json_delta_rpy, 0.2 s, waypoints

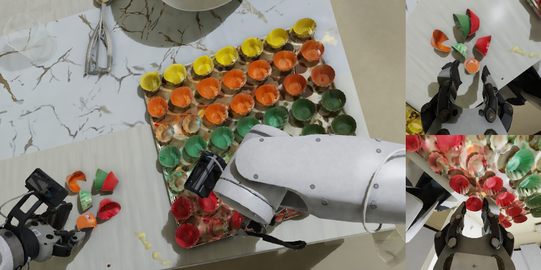R 257 -130 54, 1 10 -100, 78 -63 -6, 36. L 306 231 33, 36 -35 -87, -70 -72 0, 45. Camera 103 -218 874, 34 20 -92, -15 -95 -27

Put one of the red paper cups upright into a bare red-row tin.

{"right": {"position": {"x": 1.4, "y": -1.9, "z": -5.1}, "rotation": {"roll": -0.3, "pitch": -0.2, "yaw": 0.0}, "grip": 0.29}, "left": {"position": {"x": 0.5, "y": -0.8, "z": -5.8}, "rotation": {"roll": -0.1, "pitch": 0.0, "yaw": -0.1}, "grip": 0.36}}
